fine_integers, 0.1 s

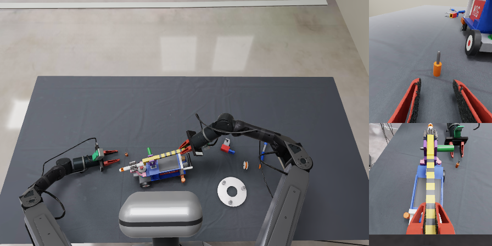R 427 -44 229, -18 68 -71, 97 26 1, 14. L 478 275 26, 28 -92 -26, -96 -29 1, 39. Camera 65 -30 1208, 45 -3 -89, -3 -100 2
42677,-4404,22932,-14923,-19496,-6241,1392,47768,27500,2572,16418,-12095,12574,3868

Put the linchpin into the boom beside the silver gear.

42675,-4404,22928,-14924,-19510,-6238,0,47770,27289,2452,16351,-12093,12550,3837
